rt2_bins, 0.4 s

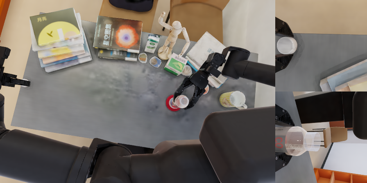R 174 -37 120, -78 57 -26, 59 81 0, 53. L 285 703 34, 5 -1 -100, -17 -99 0, 39. Camera 136 190 883, 12 -5 -99, -1 -100 5

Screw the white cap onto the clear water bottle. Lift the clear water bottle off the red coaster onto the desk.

0 128 128 128 129 128 129 146 128 128 137 128 128 128 189
